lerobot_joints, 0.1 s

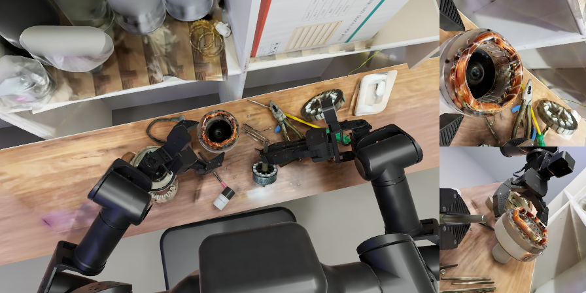R joints 13 -30 -10 -126 -28 68 72, 298 -122 90, 1 93 -37, 69 -28 -67, 11. L joints -4 37 -25 -135 19 60 -26, 378 13 66, 39 -66 -64, -86 -50 0, 108. Camera 157 30 1028, 20 -3 -98, -16 -99 0
{"right_j1.pos": 13.1, "right_j2.pos": -30.5, "right_j3.pos": -10.3, "right_j4.pos": -125.6, "right_j5.pos": -27.9, "right_j6.pos": 68.2, "right_j7.pos": 72.4, "right_grip.pos": 10, "left_j1.pos": -4.4, "left_j2.pos": 36.6, "left_j3.pos": -25.4, "left_j4.pos": -134.9, "left_j5.pos": 18.6, "left_j6.pos": 60.2, "left_j7.pos": -25.5, "left_grip.pos": 100}

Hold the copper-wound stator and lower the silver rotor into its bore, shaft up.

{"right_j1.pos": 14.5, "right_j2.pos": -29.1, "right_j3.pos": -14.8, "right_j4.pos": -133.0, "right_j5.pos": -29.2, "right_j6.pos": 70.9, "right_j7.pos": 70.9, "right_grip.pos": 0, "left_j1.pos": -4.4, "left_j2.pos": 36.6, "left_j3.pos": -25.4, "left_j4.pos": -134.9, "left_j5.pos": 18.6, "left_j6.pos": 60.2, "left_j7.pos": -25.5, "left_grip.pos": 93}
